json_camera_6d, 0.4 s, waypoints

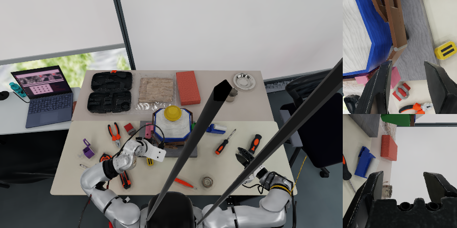R 288 165 839, -58 -59 57, -12 -63 -77, 48. L -78 139 841, 33 12 94, -35 94 1, 32. Camera 981, 0 -49 -87
{"right": {"position": [0.288, 0.165, 0.839], "rotation": [-0.810, 0.508, -0.293, -0.116, -0.628, -0.769], "gripper": 0.048}, "left": {"position": [-0.078, 0.139, 0.841], "rotation": [0.878, 0.328, -0.349, -0.348, 0.937, 0.005], "gripper": 0.032}}

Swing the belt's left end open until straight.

{"right": {"position": [0.288, 0.165, 0.839], "rotation": [-0.810, 0.508, -0.292, -0.116, -0.628, -0.769], "gripper": 0.048}, "left": {"position": [-0.067, 0.137, 0.839], "rotation": [0.865, 0.419, -0.277, -0.427, 0.904, 0.034], "gripper": 0.030}}
